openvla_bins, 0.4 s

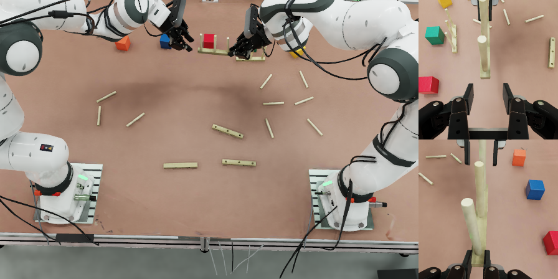R 88 -341 1209, -71 20 67, 12 -91 40, 17. L -75 -365 1189, 60 38 70, -12 91 -39, 43. Camera 1169, 2 -40 -91

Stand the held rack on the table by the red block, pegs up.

128 128 128 128 128 128 1 137 132 135 128 128 128 126
